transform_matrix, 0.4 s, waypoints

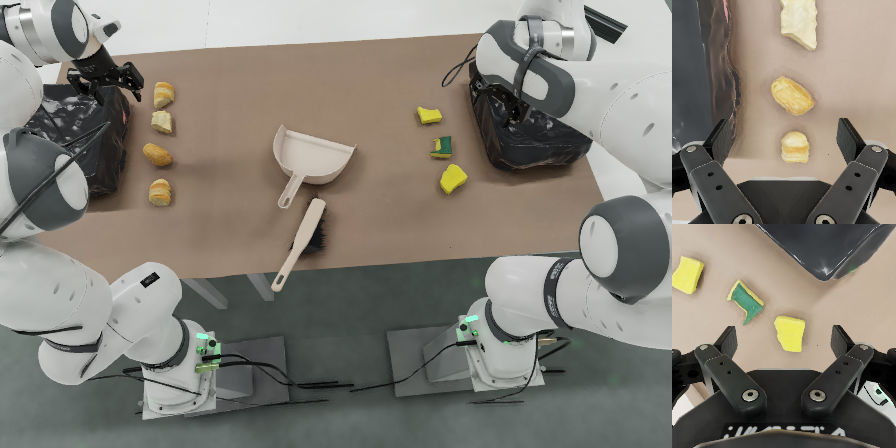R 438 -397 203, 0 -1 -100, -79 -61 0, 87. L 548 495 202, 0 0 -100, 7 -100 0, 86. Camera -167 13 974, 41 -2 -91, -7 -100 0
right matrix: 0.611 -0.791 0.000 0.438 -0.791 -0.611 -0.006 -0.397 0.005 0.004 -1.000 0.203; gripper: 0.087
left matrix: 0.997 0.071 -0.004 0.548 0.071 -0.997 0.000 0.495 -0.004 0.000 -1.000 0.202; gripper: 0.086

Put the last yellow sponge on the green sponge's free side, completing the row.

done
